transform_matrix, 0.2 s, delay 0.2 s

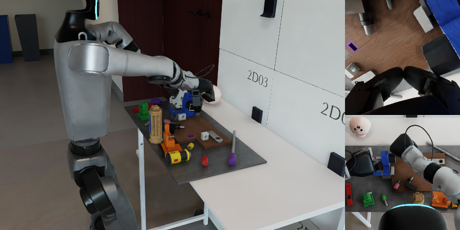R 389 25 66, 6 -24 -97, 57 81 -17, 0, tips -13 84 122, -12 91 121, -50 44 58. L 355 170 86, 59 2 -81, 4 -100 0, 9, tips 6 76 120, 9 92 126, 46 41 54. Camera -90 -920 514, 34 85 -40, 93 -37 1
right matrix: -0.823 0.566 0.056 0.389 0.539 0.807 -0.242 0.025 -0.182 -0.169 -0.969 0.066; gripper: 0.000; thumb: -0.013 0.084 0.122; index: -0.012 0.091 0.121; middle: -0.050 0.044 0.058
left matrix: 0.807 0.037 0.589 0.355 0.030 -0.999 0.022 0.170 0.589 0.000 -0.808 0.086; gripper: 0.009; thumb: 0.006 0.076 0.120; index: 0.009 0.092 0.126; middle: 0.046 0.041 0.054

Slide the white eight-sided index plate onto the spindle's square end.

right matrix: -0.822 0.566 0.055 0.389 0.539 0.806 -0.243 0.025 -0.182 -0.171 -0.968 0.066
left matrix: 0.810 0.001 0.587 0.357 -0.012 -1.000 0.017 0.164 0.586 -0.021 -0.810 0.082; gripper: 0.000
